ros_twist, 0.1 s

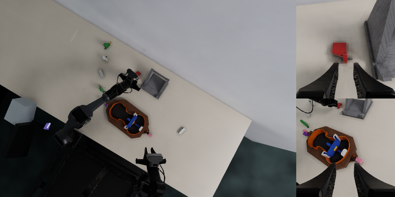R 224 -184 243, 49 48 -73, 42 -86 -28, 29. L 557 122 55, 56 -10 -82, -16 -99 1, 26. Camera 399 -84 1314, 7 5 -100, 50 -86 -1

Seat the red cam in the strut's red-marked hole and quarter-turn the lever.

right_twist: {linear: {x: 0.000, y: 0.000, z: 0.000}, angular: {x: 0.00, y: 0.00, z: 0.00}}
right_gripper: {position: 0.029}
left_twist: {linear: {x: -0.003, y: -0.001, z: -0.002}, angular: {x: 0.00, y: 0.02, z: 0.00}}
left_gripper: {position: 0.027}
